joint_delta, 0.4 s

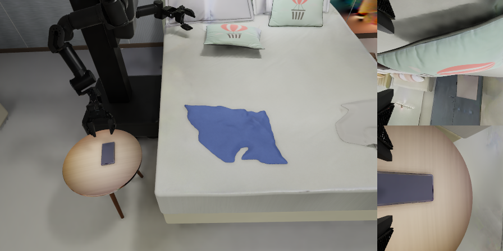R joints 75 -7 -31 -106 -81 -4 -22, -133 -618 -13, 11 -64 -76, -99 -17 -1, 82. L joints 16 21 37 -88 119 65 8, 403 346 136, 84 -50 -21, 23 -1 97, 82. Camera 400 -1508 1110, -3 65 -76, 100 0 -5

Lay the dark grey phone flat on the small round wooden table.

R552487524457479465490500
